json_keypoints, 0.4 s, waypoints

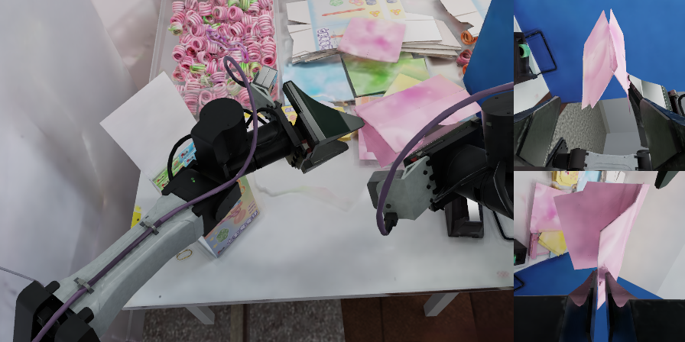R 357 -148 369, 70 46 -54, 45 30 84, 9. L 382 -31 343, 52 -85 -5, -23 -19 95, 86. Camera -2 1 855, 52 16 -84, 9 -99 -13
{"right": {"points": [272.6, -202.7, 433.7, 350.7, -151.9, 356.8, 363.7, -143.4, 380.8]}, "left": {"points": [319.5, 71.2, 349.3, 369.6, -41.5, 394.0, 393.8, -20.9, 292.5]}}

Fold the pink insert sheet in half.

{"right": {"points": [272.7, -203.0, 433.7, 352.6, -150.6, 360.4, 361.7, -144.7, 377.2]}, "left": {"points": [311.1, 75.4, 353.3, 357.0, -37.5, 402.2, 386.5, -18.7, 301.1]}}
